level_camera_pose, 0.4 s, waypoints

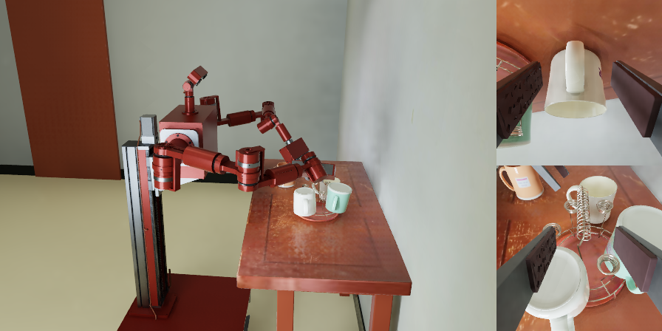R 268 671 1687, 22 57 79, 96 1 -27, 49. L 282 757 1950, 52 79 -33, 53 0 85, 54. Base. Head 0 42. Camera 854, 0 34 94, 100 0 0
R567668672522557579596501473049 L571689738552579467553500585054 B500500500 E500500

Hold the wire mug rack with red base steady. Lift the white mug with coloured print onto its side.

R569671675522557579596501472050 L574692735552579467553500585054 E500499
